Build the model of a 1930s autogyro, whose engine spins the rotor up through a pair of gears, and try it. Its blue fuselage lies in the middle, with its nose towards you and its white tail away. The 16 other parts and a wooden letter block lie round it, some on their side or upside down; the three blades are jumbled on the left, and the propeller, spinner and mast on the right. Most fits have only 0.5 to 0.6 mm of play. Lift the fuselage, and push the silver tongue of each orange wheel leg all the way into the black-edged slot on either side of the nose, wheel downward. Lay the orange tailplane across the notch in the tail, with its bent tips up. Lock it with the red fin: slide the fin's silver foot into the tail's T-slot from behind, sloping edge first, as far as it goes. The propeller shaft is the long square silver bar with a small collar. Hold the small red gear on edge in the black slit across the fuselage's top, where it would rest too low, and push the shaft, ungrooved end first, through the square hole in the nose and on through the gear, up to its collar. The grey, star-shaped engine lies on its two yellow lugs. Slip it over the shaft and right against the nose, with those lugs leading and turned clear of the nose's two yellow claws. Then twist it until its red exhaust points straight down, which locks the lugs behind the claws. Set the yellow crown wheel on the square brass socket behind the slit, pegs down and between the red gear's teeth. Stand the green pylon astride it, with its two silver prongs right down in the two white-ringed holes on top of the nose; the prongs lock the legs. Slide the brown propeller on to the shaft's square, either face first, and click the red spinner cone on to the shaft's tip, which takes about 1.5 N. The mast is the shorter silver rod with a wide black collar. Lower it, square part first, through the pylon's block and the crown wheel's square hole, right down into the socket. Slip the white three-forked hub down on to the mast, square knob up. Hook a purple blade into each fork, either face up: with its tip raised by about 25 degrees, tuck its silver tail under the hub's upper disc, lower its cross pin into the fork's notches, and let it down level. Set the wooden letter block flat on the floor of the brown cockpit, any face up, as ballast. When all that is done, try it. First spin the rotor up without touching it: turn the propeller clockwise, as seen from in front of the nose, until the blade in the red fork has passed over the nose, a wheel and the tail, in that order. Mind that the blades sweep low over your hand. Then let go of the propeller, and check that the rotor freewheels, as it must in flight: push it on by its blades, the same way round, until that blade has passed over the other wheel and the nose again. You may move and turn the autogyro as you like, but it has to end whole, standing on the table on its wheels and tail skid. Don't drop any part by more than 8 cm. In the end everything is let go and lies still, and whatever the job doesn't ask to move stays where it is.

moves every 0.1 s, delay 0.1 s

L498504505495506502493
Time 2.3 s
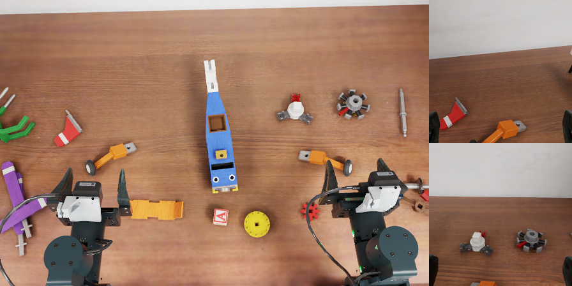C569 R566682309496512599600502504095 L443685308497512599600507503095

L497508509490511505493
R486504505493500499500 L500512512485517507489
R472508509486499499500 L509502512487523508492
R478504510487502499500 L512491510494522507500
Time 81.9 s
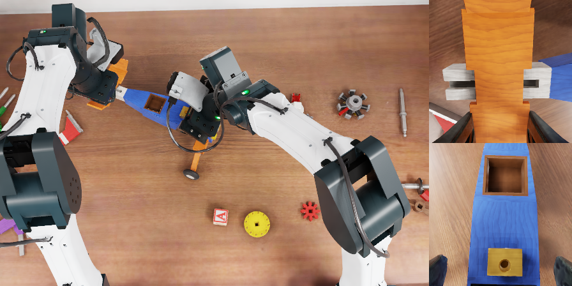C569 R484701344441578522536500593081 L438704356505598518594502465041

L499504496
L499504496
L500504496
L500504496
L500506496
L499506497
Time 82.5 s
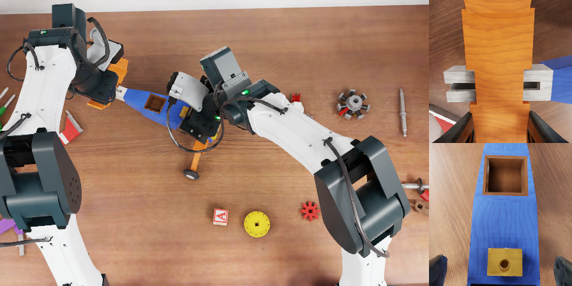C569 R484701344441578522536500593081 L438705356505598517594502465041

L499504498
L499503498
L499503498
L499502498
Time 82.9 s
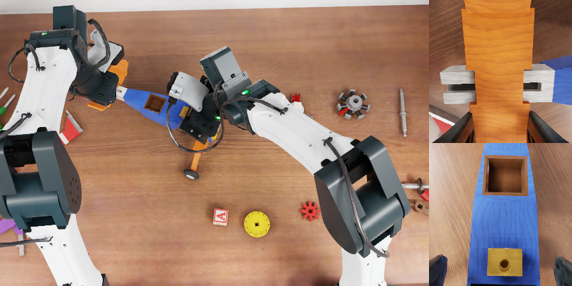C569 R484701344441578522536500593081 L438705356505598518594502465041

L499504497
L499506498
L500506497
L499506497
L499506497
L499506497
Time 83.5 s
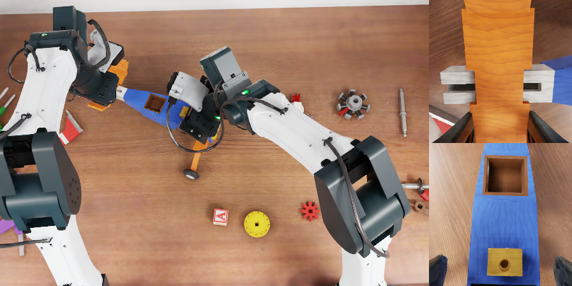C569 R484701344441578522536500593081 L438705356505598518594502465041

L500506497
L499506497
L500505497
L500505498
L499505498
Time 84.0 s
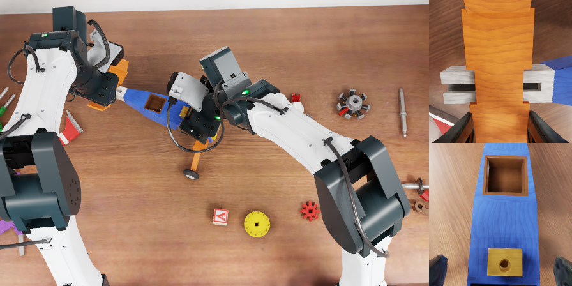C569 R484701344441578522536500593081 L438705356505598519594502466041

L499505498
L500505498
L500505498
L500505498
L499505498
L499505498
L500505498
L500504498
L499504497
L499504497
L499503496
L499503496
L498503496
L499503496
L498503497
L498503498
L498503499
L499503499
L500503499
L500503498
L500503498
L499503497
L499504498
L499506498
L499506498
L499505498
L499506498
L499506498
L499505498
L499505498
L499506498
L499505498
L499505498
L499505498
L499505498
L499505498
L499505498
L499505498
L499505498
L499502498
L499499498
L499495498
L499492500
L499492500
L499492502
L499492503
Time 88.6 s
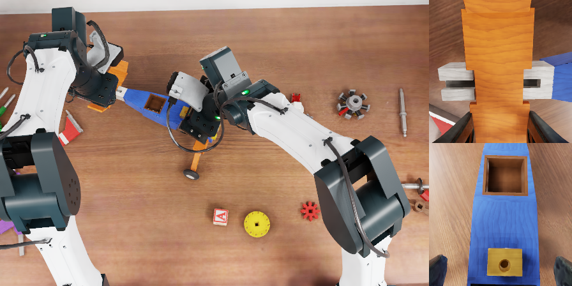C569 R484701344441578522536500593081 L438705355505598518594501466041

L499492503
L499492503
L499492503
L499492504
L499493505
L499493505
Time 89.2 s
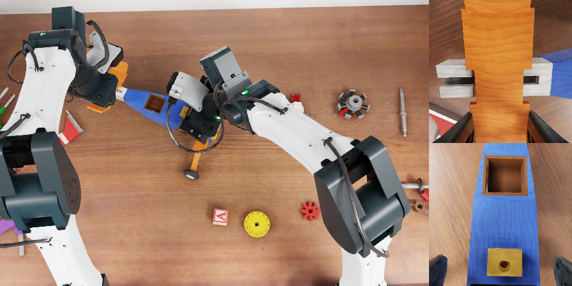C569 R484701344441578522536500593081 L438705355506599516594500466041

L499493505
L500493505
L500494503
L501496502
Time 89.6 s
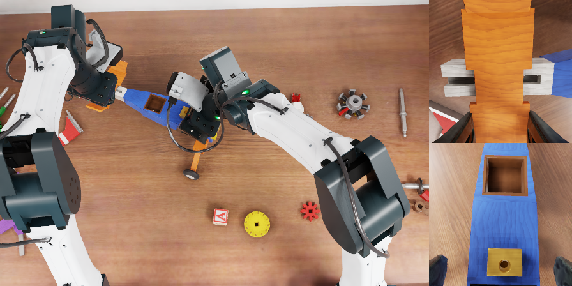C569 R484701344441578522536500593081 L437704355505599516594501466041

L501497501
L501498501
L501498501
L501498501
L501498501
L501498501
L501498501
L501498500
L501498500
L500498500
L501500501
L501503501
L501502500
L501503498
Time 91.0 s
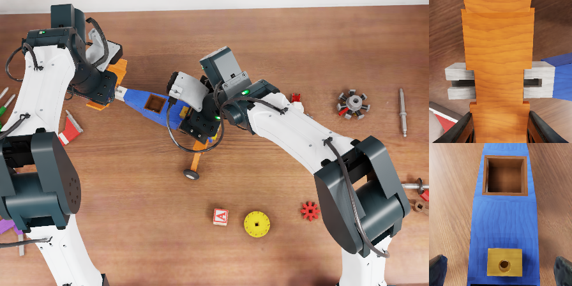C569 R484701344441578522536500593081 L437704356505598517594502466041

L501503497
L501503497
L500503497
L500503497
L500505497
L501506497
L501506497
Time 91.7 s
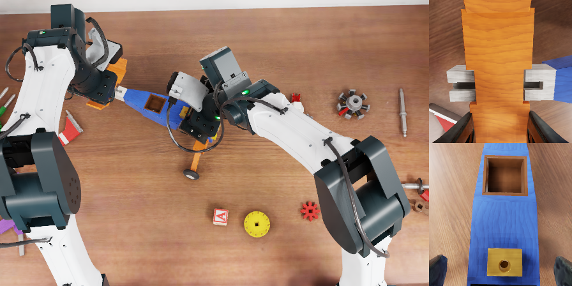C569 R484701344441578522536500593081 L437704356505598518594502466041

L501504497
L500504497
L500504496
L501505497
